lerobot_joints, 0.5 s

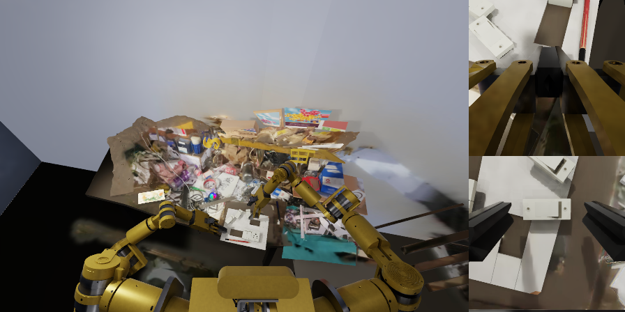R joints -26 81 47 -54 56 92 -48, 476 -52 51, -1 31 -95, 100 5 1, 71. L joints 51 69 -46 -102 -59 75 21, 373 93 33, 3 -67 -74, -100 -3 0, 0. Camera -103 50 1198, 66 -1 -75, 0 -100 1
{"right_j1.pos": -25.9, "right_j2.pos": 80.9, "right_j3.pos": 47.0, "right_j4.pos": -53.6, "right_j5.pos": 55.9, "right_j6.pos": 92.3, "right_j7.pos": -48.5, "right_grip.pos": 78, "left_j1.pos": 51.2, "left_j2.pos": 68.7, "left_j3.pos": -45.9, "left_j4.pos": -101.7, "left_j5.pos": -58.9, "left_j6.pos": 75.1, "left_j7.pos": 21.1, "left_grip.pos": 0}

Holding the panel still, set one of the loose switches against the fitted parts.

{"right_j1.pos": -26.3, "right_j2.pos": 81.3, "right_j3.pos": 46.9, "right_j4.pos": -52.9, "right_j5.pos": 55.5, "right_j6.pos": 91.6, "right_j7.pos": -48.9, "right_grip.pos": 78, "left_j1.pos": 51.6, "left_j2.pos": 68.9, "left_j3.pos": -45.8, "left_j4.pos": -100.3, "left_j5.pos": -58.9, "left_j6.pos": 74.2, "left_j7.pos": 22.4, "left_grip.pos": 0}
